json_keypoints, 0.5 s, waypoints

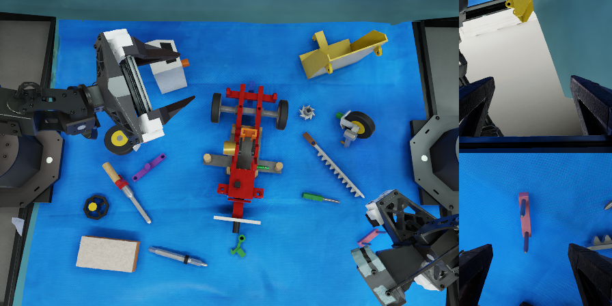R -154 -266 80, -3 4 -100, 84 54 0, 62. L 82 94 220, 44 -78 -44, 89 33 31, 62. Camera -136 20 657, 23 -1 -97, 1 -100 1
{"right": {"points": [-150.3, -270.0, 200.1, -188.2, -287.4, 80.5, -119.2, -243.7, 80.1]}, "left": {"points": [28.8, 187.8, 273.1, 118.7, 107.9, 232.9, 45.4, 80.8, 207.1]}}

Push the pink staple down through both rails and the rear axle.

{"right": {"points": [-158.8, -268.9, 173.8, -192.8, -292.7, 53.8, -125.2, -244.6, 53.8]}, "left": {"points": [39.7, 184.2, 283.5, 123.6, 104.3, 231.3, 47.6, 70.3, 227.8]}}
